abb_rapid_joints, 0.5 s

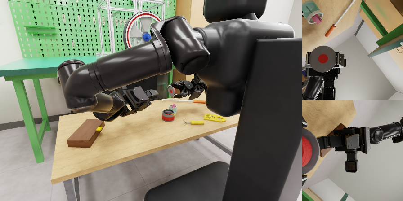R joints -50 -45 81 -75 -32 -51 37, 432 -35 -146, -2 100 -7, 81 6 59, 68. L joints -40 67 -76 -105 106 6 -39, 411 104 -161, 30 -95 2, -59 -17 79, 87. Camera -348 493 120, 85 -42 -33, -44 -90 0
T_ROB_R: MoveAbsJ [-49.6,-45.2,80.7,-74.7,-32.4,-51.1,36.9], vmax, fine, tool0;
T_ROB_R: g_MoveTo 67.5;
T_ROB_L: MoveAbsJ [-40.4,67.3,-76.1,-105.4,105.7,6.2,-39.3], vmax, fine, tool0;
T_ROB_L: g_MoveTo 87.5;

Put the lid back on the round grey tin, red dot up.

T_ROB_R: MoveAbsJ [-47.6,-44.0,80.0,-74.5,-33.4,-52.3,34.4], vmax, fine, tool0;
T_ROB_R: g_MoveTo 54.4;
T_ROB_L: MoveAbsJ [-37.1,57.2,-75.7,-100.9,108.1,2.5,-43.9], vmax, fine, tool0;
T_ROB_L: g_MoveTo 87.8;
